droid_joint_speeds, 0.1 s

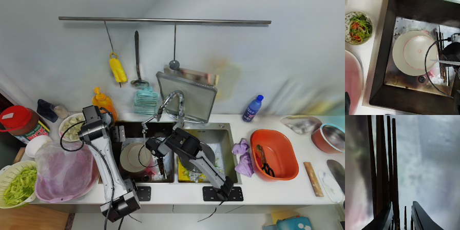R joints 55 143 74 -6 17 37, 289 103 39, 38 5 -92, 27 -96 6, 20. L joints 26 60 77 -83 6 13, 190 305 448, 39 8 -92, 21 -98 0, 98. Camera -185 41 1178, 56 -2 -83, 0 -100 2

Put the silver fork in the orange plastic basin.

[0.02, 0.05, 0.02, -0.01, 0.03, 0.01, 1.00, 0.00, 0.00, 0.00, 0.00, 0.00, 0.00, 0.00]
